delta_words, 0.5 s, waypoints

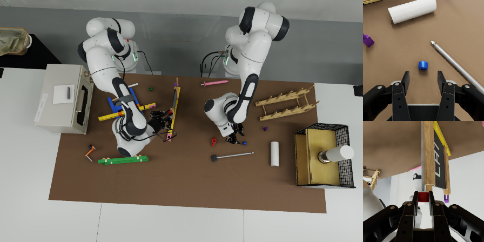R -69 1238 389, 55 50 67, -77 -1 64, 21. L 339 1400 285, 61 71 -37, -52 0 -86, 51. Camera 1449, 0 96 27, 100 0 0

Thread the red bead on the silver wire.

R down 15 away 1 tipright 1 close 21 L down 1 near 1 close 1
